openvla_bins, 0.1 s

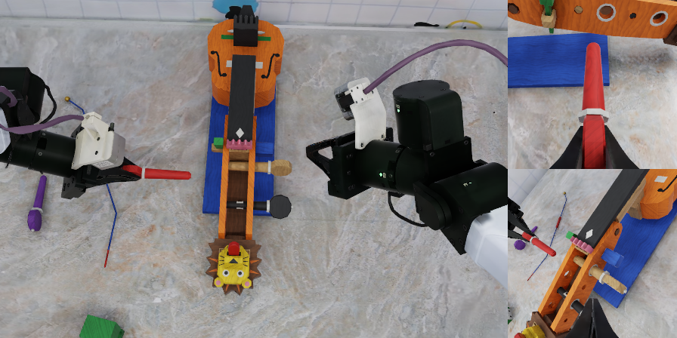R 80 -22 726, -67 -16 73, 74 -29 61, 0. L -182 6 821, 81 24 53, -2 92 -39, 11. Camera 841, 2 -47 -88

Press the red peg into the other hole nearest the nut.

118 120 134 133 135 107 0 131 127 129 129 127 127 0
